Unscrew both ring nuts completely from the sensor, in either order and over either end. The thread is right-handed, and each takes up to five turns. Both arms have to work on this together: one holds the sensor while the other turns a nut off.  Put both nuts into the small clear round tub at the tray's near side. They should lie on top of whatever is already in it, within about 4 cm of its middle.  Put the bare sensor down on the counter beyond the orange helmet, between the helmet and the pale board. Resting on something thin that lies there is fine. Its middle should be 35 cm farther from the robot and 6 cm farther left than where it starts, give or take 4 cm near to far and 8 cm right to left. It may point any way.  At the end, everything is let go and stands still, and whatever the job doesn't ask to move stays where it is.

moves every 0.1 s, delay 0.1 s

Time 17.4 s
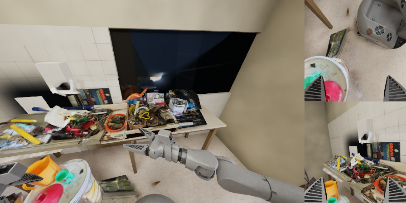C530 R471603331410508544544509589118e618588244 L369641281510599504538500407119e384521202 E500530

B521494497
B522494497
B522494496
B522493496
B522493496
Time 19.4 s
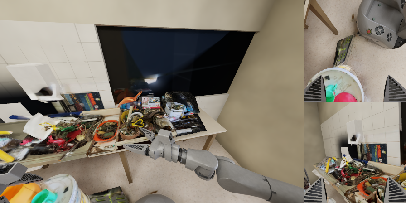C531 R473601330410508544544509589118e620586244 L372639280510599504538500408119e386519201 E500530

B522493497
B522493497
B522493497
B522494496
B521494496
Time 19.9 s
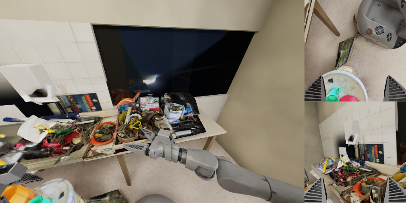C530 R472598331411508545546509589118e618584242 L370637282511599504537500407119e383517203 E500530

B521494496
B521493496
B521493496
B522493496
B522493497
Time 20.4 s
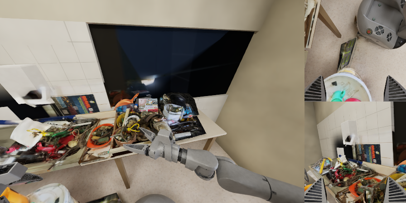C531 R473601331411508544545509589118e620587244 L371639281510599504538500407119e385520202 E500530

B522493497
B522494497
B522494496
B522494496
B522493496
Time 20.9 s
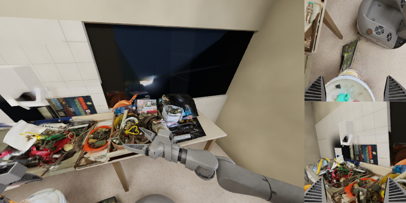C530 R472600331411508545546509588118e618586242 L370638282511599504536500407119e383519204 E500530

B522493496
B521493496
B521493496
B521493497
B521494497
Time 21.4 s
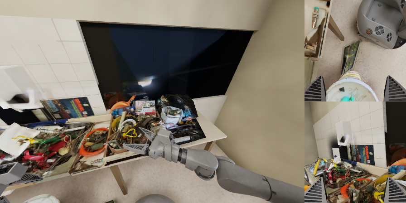C530 R473597331411508546546509588118e618583242 L371636283511599504536500407119e383516204 E500530

B522494497
B522494496
B522493496
B522493496
B522493496
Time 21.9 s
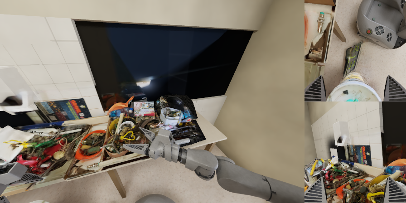C530 R471597329411508544545509589118e618583243 L369635279510599504538500407119e383515201 E500530

B522493496
B522493496
B522493497
B521494497
B521494497
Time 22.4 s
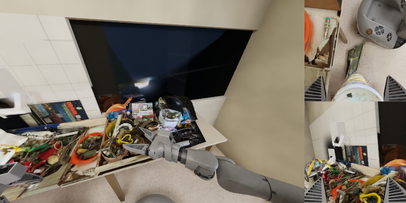C530 R476599331410508544544509589118e623585245 L374637280510599504538500407119e388517202 E500530

B521494496
B521493496
B522493496
B522493496
B522493496
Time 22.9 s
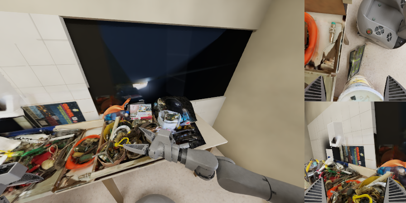C529 R473599332412508546547509588118e618585241 L370637284511599504535500406119e382518205 E500530

B522494496
B522494496
B522494497
B522493497
B522493497
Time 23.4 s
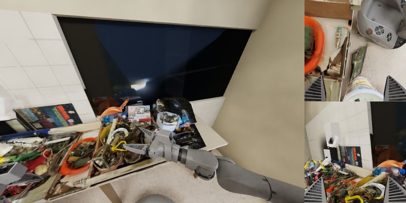C530 R473604326410508544544509589118e620589239 L372642275510599504538500407119e386522197 E500530

B522493496
B521493496
B521494496
B521494496
B522494496
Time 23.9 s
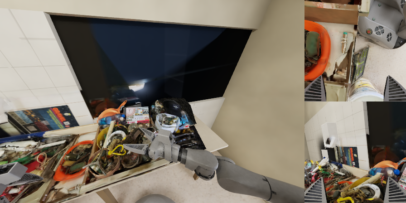C530 R476596329411508544545509589118e623582242 L375635279510599504538500407119e389515201 E500530

B522494496
B522493497
B522493497
B522493497
B522493496
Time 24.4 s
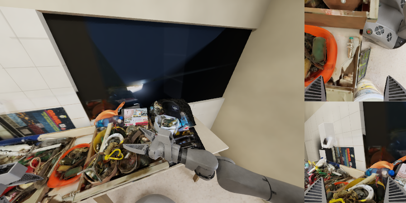C530 R471597330410508544544509589118e618583244 L369635279510599504538500407119e384515201 E500530

B522494496
B522494496
B521494496
B521493496
B521493496
